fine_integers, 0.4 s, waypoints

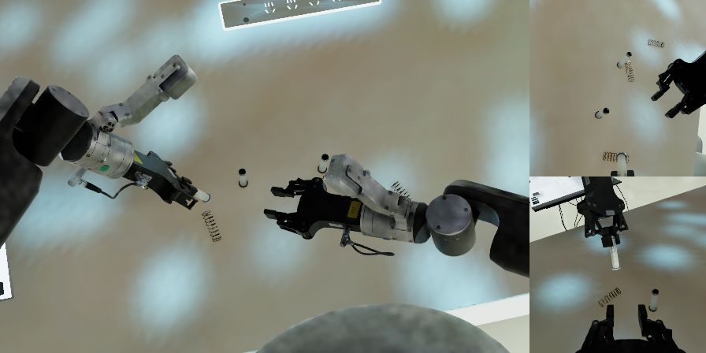R 399 -27 114, 41 84 -36, 89 -46 -7, 30. L 443 106 132, -12 -54 -83, -86 -36 36, 11. Camera 114 48 1079, 32 -6 -94, -19 -98 0
39852,-2683,11399,-18776,-10869,-12327,2956,44338,10581,13163,22056,-13326,2476,1146

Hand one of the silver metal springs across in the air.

39426,-7082,10786,-20861,-10422,-11471,3062,45165,10761,12092,23376,-14414,2079,0
